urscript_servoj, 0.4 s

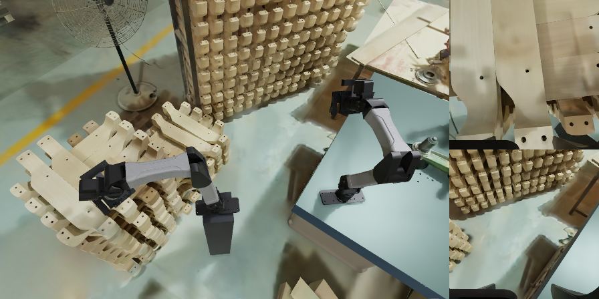R joints -1 71 71 -42 1 0, 332 -299 234, 74 -2 -67, -2 -100 1, 74. L joints 100 98 102 -71 22 52, -30 659 220, 31 42 -85, 70 -71 -10, 74. Camera -394 301 1109, 54 -5 -84, -9 -100 1
servoj([-0.0167, 1.2447, 1.2419, -0.7319, 0.0125, -0.0083]) # right
rq_move(0) # right
servoj([1.7399, 1.7048, 1.7768, -1.2372, 0.3868, 0.9095]) # left
rq_move(1) # left

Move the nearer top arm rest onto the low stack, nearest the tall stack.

servoj([1.7741, 1.7152, 1.7796, -1.3531, 0.3478, 0.8384]) # left
rq_move(2) # left
